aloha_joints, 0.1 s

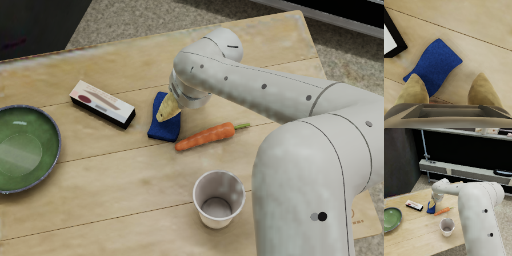R joints 13 55 33 71 -23 45 11, 690 98 41, 13 20 -97, 60 -80 -9, 105. Camera 155 23 1071, 42 4 -91, 9 -100 0
[0.224, 0.959, 0.581, 1.233, -0.409, 0.791, 0.192, 0.70]

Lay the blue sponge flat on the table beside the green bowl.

[0.326, 0.937, 0.498, 1.224, -0.401, 0.866, 0.486, 0.70]
